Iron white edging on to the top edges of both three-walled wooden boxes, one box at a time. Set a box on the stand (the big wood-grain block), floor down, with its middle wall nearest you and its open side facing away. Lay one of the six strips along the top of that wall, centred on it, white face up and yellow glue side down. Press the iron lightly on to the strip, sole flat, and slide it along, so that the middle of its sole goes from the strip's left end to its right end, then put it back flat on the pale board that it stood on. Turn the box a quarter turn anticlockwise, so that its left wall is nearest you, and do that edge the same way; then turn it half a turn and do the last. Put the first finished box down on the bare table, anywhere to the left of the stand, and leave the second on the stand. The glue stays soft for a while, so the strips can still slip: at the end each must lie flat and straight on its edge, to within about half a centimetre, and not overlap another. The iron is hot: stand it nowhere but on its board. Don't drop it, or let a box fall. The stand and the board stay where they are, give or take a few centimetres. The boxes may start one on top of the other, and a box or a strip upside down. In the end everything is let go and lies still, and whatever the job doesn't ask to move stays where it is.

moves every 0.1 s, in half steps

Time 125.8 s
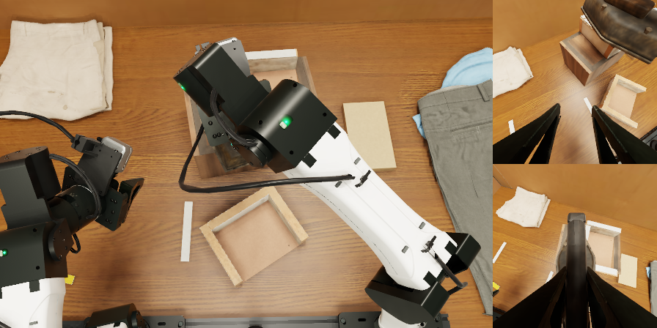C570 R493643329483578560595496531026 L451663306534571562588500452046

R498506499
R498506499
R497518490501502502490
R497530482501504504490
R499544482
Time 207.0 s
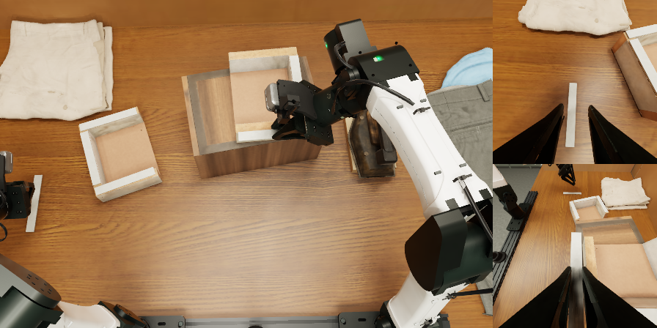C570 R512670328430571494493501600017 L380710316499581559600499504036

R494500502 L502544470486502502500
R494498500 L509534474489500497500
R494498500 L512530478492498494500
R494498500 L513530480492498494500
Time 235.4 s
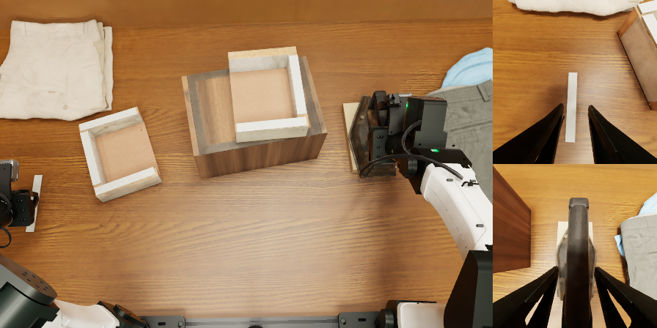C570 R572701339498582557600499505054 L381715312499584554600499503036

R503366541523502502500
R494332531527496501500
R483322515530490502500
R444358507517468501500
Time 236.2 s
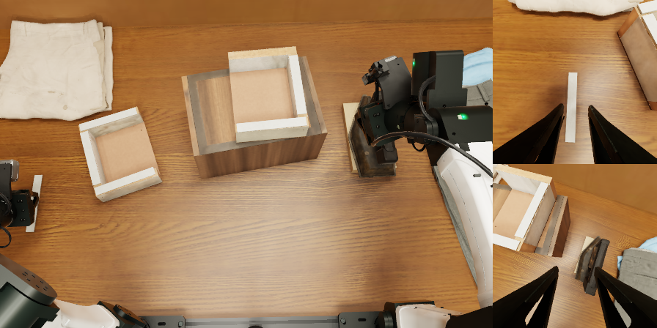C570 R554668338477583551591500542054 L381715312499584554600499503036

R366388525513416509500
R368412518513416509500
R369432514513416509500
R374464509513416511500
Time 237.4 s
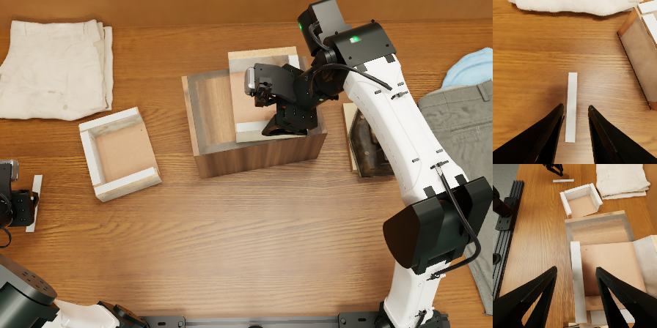C570 R507669334440580496497503600058 L381715312499584554600499503036

R471496506505486511500
R478484510505494509500
R480482510503496510500
R480484512503498510500
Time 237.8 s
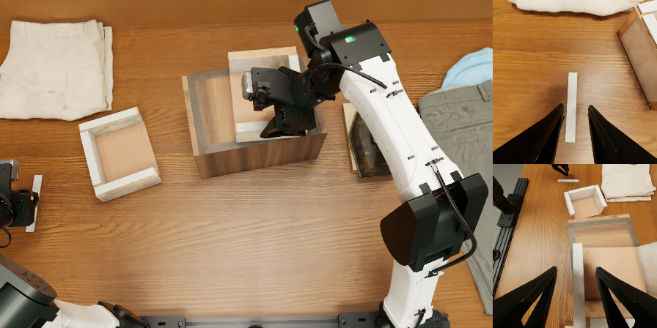C570 R506669334440579494493501600058 L381715312499584554600499503036

R480486512502500508500
R485492506
R489494505
R495496504
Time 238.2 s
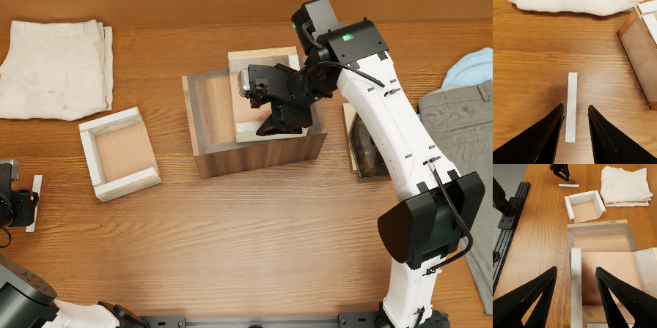C570 R505668335438578494492501600058 L381715312499584554600499503036

R497498503
hold
hold
hold
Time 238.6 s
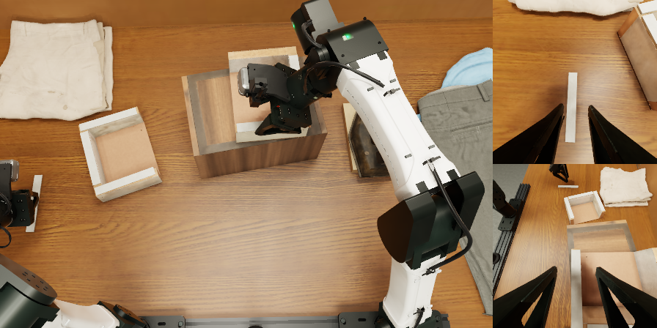C570 R504668335437578494493501600058 L381715312499584554600499503036

hold
hold
R504508499504498501500
R505514495507498502500
R509538487
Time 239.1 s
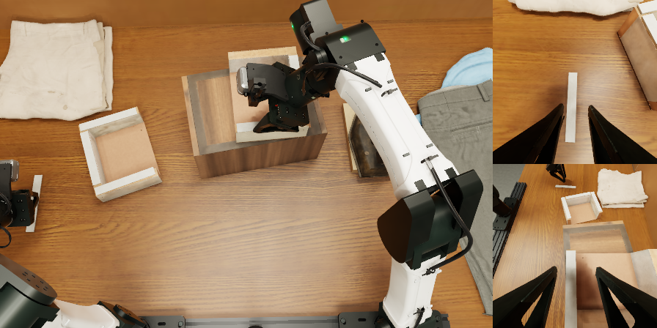C570 R503671337437577496493499600058 L381715312499584554600499503036

R513546480500496500500
R512546482500496500500
R511548487498496499500
R511528487
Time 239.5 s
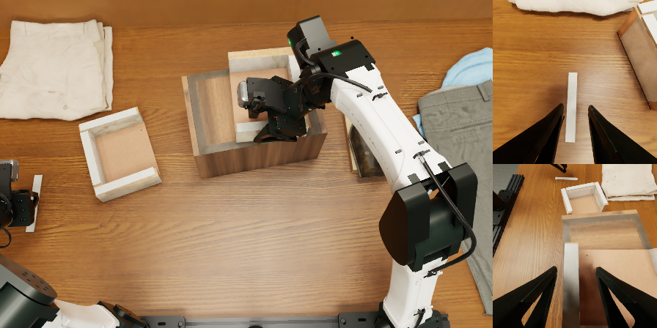C570 R504680336437577495492500600058 L381715312499584554600499503036

R511512487
R511504489
R511504489
R511502489
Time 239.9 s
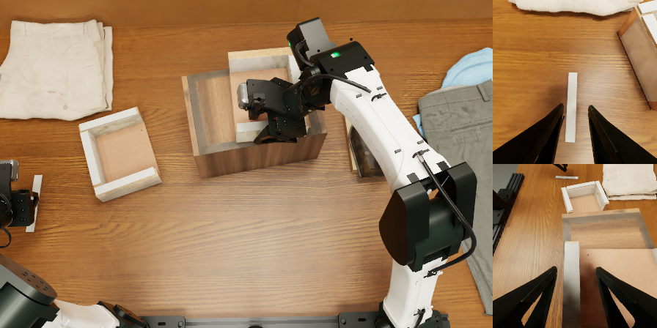C570 R504681336437578494492501600058 L381715312499584554600499503036

R511502489
R508498492
R504492493
R503490495
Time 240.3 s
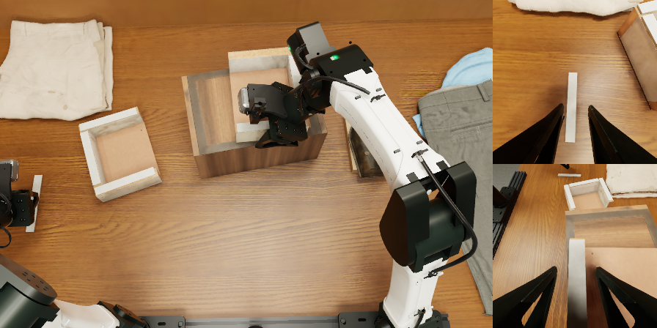C570 R504682334438578493490502600058 L381715312499584554600499503036

R501490498
R502494499
hold
hold
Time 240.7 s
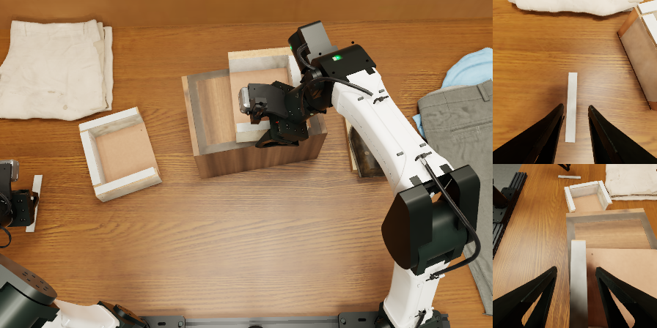C570 R504681334437578493490500600058 L381715312499584554600499503036

hold
R502502501498500501460
R501502502498500501460
R501502502500500500463
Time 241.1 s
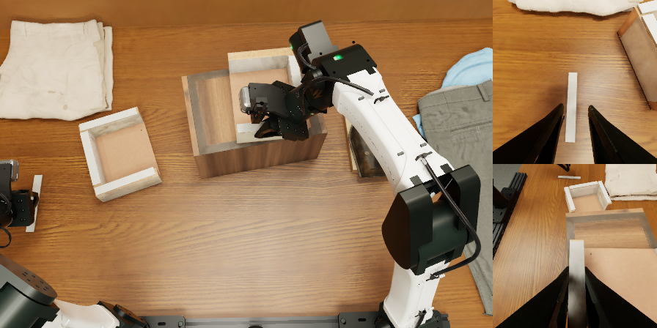C570 R504681334437577494490500600018 L381715312499584554600499503036

R500502500500500500481
R500502500498500499483
R500502500498500499483
R499502502500500500483
R496460509505500503490
R492422517509500504490
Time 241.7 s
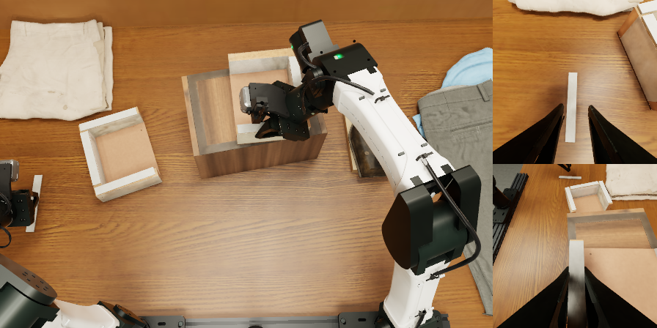C570 R505679333438578492490503599018 L381715312499584554600499503036

R487392520516510506490
R480380526526518509490
R473428514514540504490
R465458510508560500490
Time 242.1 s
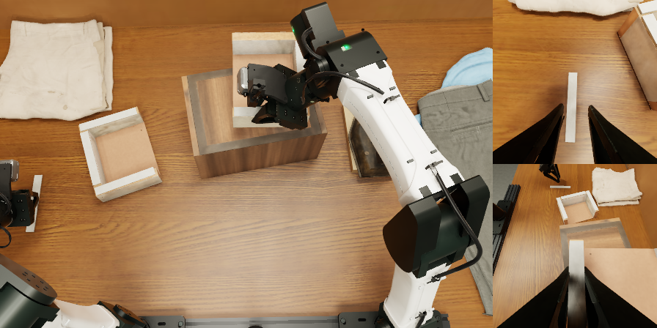C570 R502670337436577504502496600018 L381715312499584554600499503036

R461472503502572499490
R464482504494582500490
R474480524496590499490
R481476535498594501490
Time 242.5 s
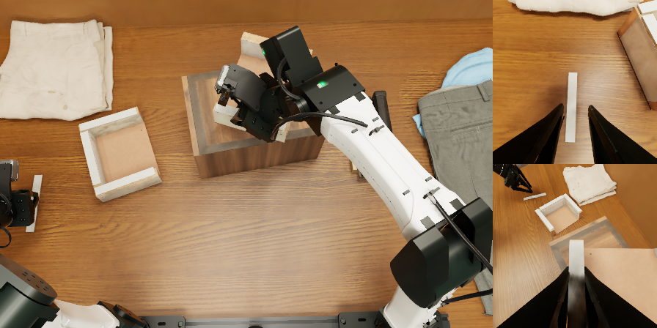C570 R494671337442578524537499593018 L381715312499584554600499503036

R482462553505596503490
R480452568510598506490
R485452573512598505490
R490454582514600504490
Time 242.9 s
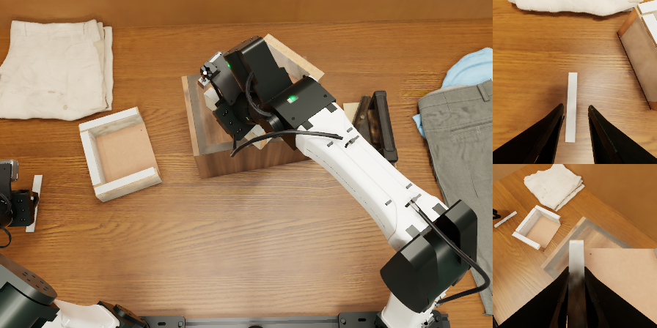C570 R489670342456579544572501570018 L381715312499584554600499503036

R500464581511600503490
R509472576511600501490
R514472573515594502490
R515468568518588503490
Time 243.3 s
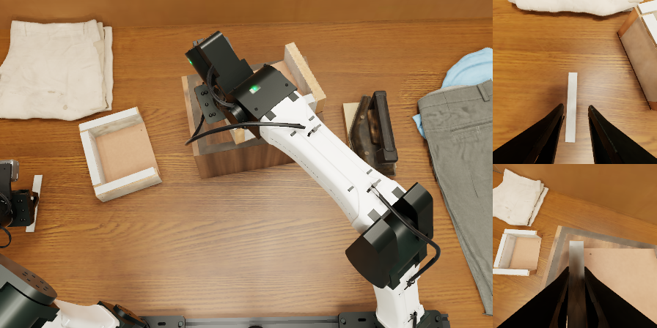C570 R487671350480582554594500533018 L381715312499584554600499503036

R520504550516566498490
R522542533515548494490
R520540519515530494490
R519530509513518494490
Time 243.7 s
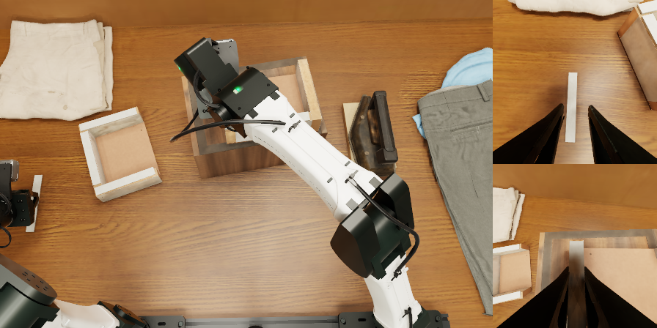C570 R489679354492581558599500513018 L381715312499584554600499503036

R513524509512512492490
R511522509512510490490
R512520505506508490490
R513518503504506491490
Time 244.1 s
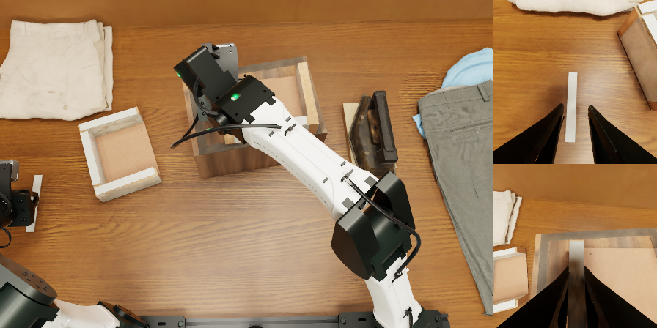C570 R489681355493579561599500511018 L381715312499584554600499503036

R513518501504506491490
R513518501502506491490
R513518501502504491490
R513516501502504491490
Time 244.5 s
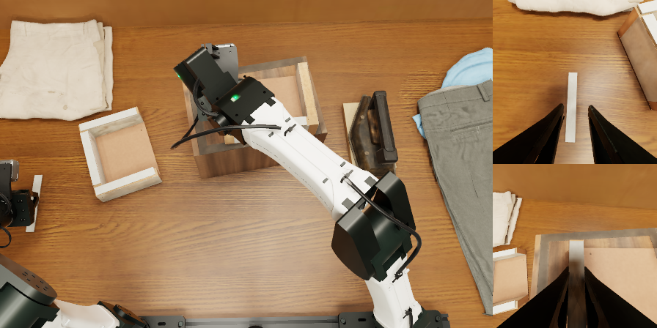C570 R489681355493578562599500510018 L381715312499584554600499503036

R513516501502504491490
R513516501500504492490
R513516501500504492490
R508510500500504492533
R504506499500504492533
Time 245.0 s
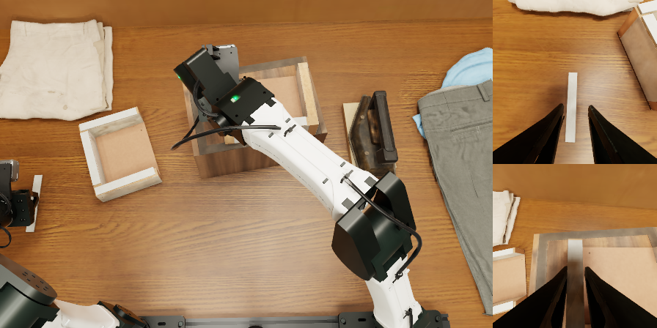C570 R490681355496579562600498510037 L381715312499584554600499503036

R501502502500504494523
R491498507
R482446509508500506500
R476394511513500511500
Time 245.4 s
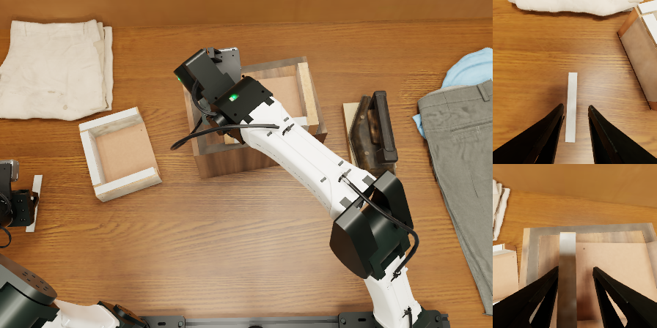C570 R492681354500580560599494509049 L381715312499584554600499503036

R481348491517496516500
R489332468517492516500
R508388454506468507500
R515418458499446504500
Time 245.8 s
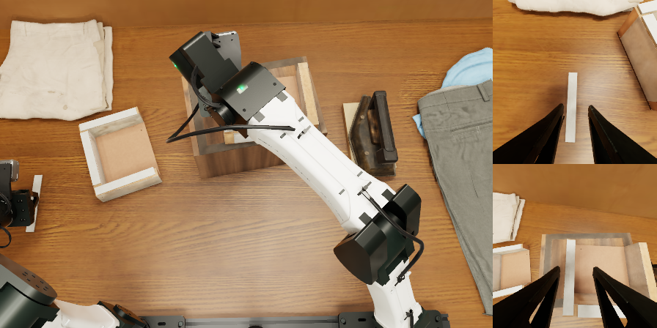C570 R492665349494579561599495516049 L381715312499584554600499503036

R523438456494426500500
R523454464491416496500
R514440469495410497506
R507418467501404502506
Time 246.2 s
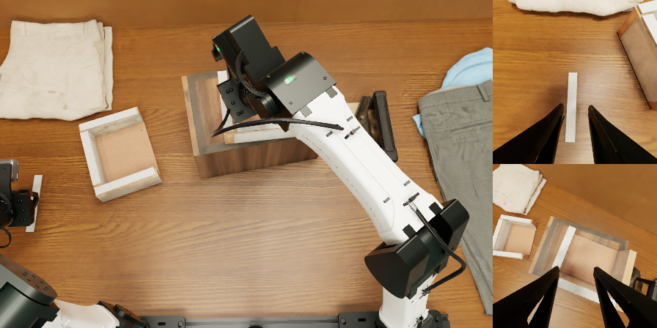C570 R500661344479585548586493550053 L381715312499584554600499503036

R502416468504402507505
R500420471510400514500
R500464465507400517500
R501498458502400520500
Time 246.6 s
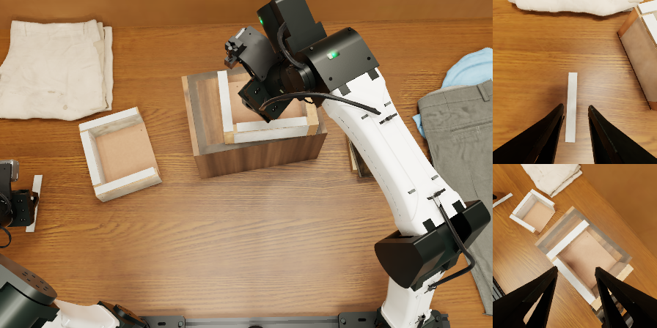C570 R505658342461587531558497582056 L381715312499584554600499503036

R501514458504402528500
R495518462508404535500
R491516469509408541500
R487516477512412544500
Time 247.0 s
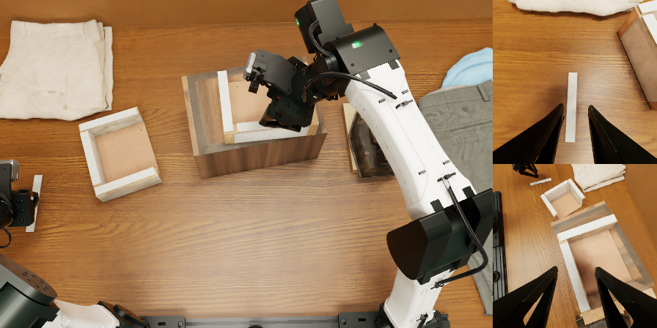C570 R509666337444582508519504598056 L381715312499584554600499503036

R484514482509428539500
R482516488507444533500
R481500493508464527500
R482486497508478521500
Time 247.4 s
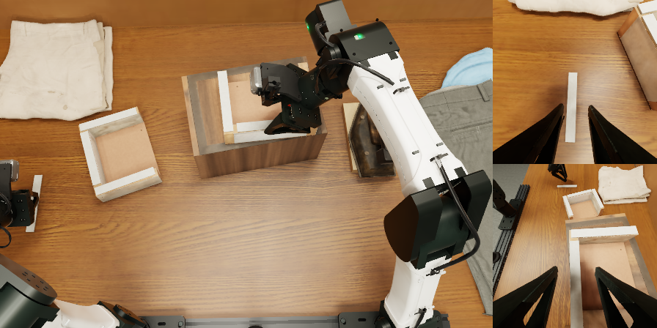C570 R508670336435576494493502600056 L381715312499584554600499503036

R485482500505488517500
R488486501502494514500
R488486503499496513500
R490488501499496511500
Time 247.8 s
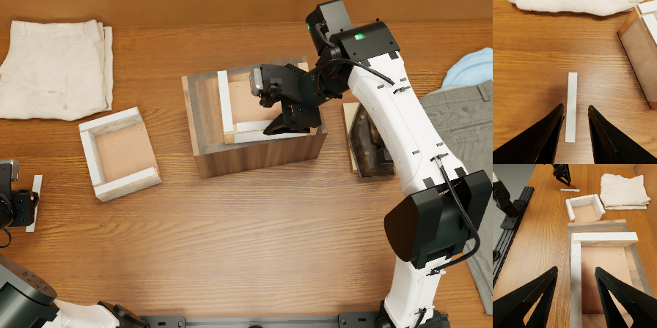C570 R508669335433574492490501599056 L381715312499584555600499503036

R493490504500498508500
R495490505502500506500
R497490505
R497492503
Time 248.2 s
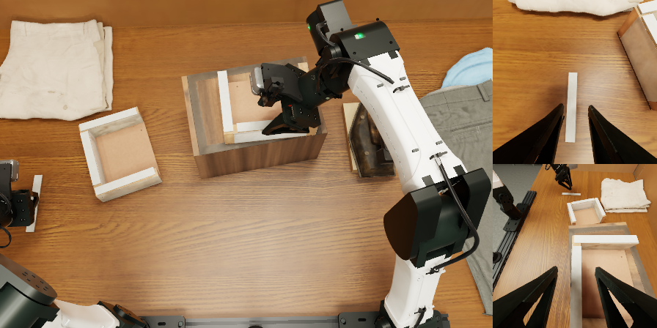C570 R507669335431572491489502599056 L381715312499584555600499503036

R499494502
R499496502
hold
hold
